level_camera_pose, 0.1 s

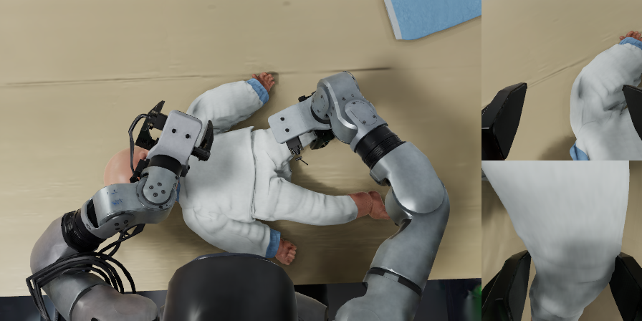R 118 825 155, -13 98 -15, -34 10 94, 53. L -96 727 161, 19 54 82, 91 22 -36, 77. Camera 861, -1 99 12, 100 1 0
R530706289487598485466510594053 L476682290519554582591522464077

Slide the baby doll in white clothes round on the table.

R533706288476596487488510599013
